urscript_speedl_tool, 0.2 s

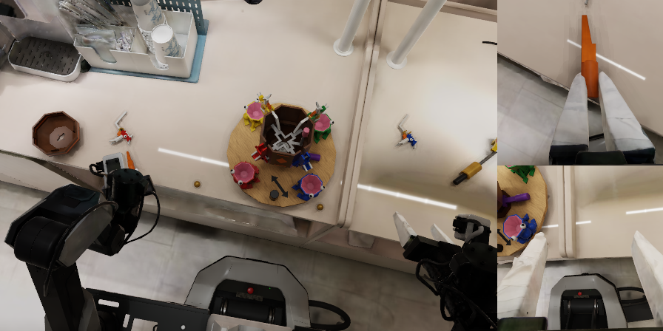R 318 730 98, -3 67 74, 93 29 -22, 69. L -285 910 241, -16 71 68, 97 -2 25, 13. Camera 935, 0 96 28, 100 0 0

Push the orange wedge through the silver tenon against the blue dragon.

speedl(in_tool([-0.032, -0.180, 0.173, 0.63, -0.57, 1.21]), a=5) # right
rq_move(72) # right
speedl(in_tool([-0.009, 0.160, -0.077, -0.51, -0.04, 0.48]), a=5) # left
rq_move(255) # left
